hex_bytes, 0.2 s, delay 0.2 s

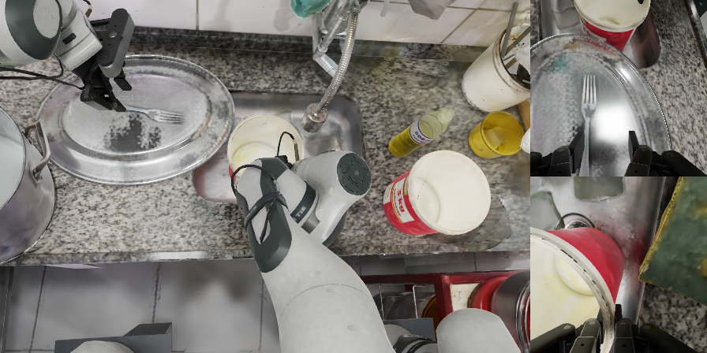R 162 929 218, -21 97 15, 15 18 -97, 13. L -166 800 363, 36 91 -18, -13 -15 -98, 50. Camera 1084, 15 96 25, 99 -16 0

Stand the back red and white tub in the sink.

804801800800800800FEB80080080080080080070E
